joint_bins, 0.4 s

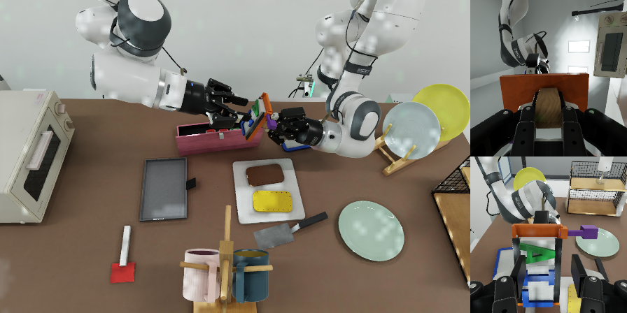R joints 14 2 8 -114 76 116 -109, 500 20 324, -10 92 -38, 99 10 -1, 50. L joints 16 16 -29 -135 -107 82 -117, 478 75 262, 6 -92 38, 5 -37 -93, 25. Camera 1059 -28 894, -59 3 -81, 2 100 3

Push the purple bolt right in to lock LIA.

128 159 126 173 116 122 143 145 128 130 128 129 128 128 129 1
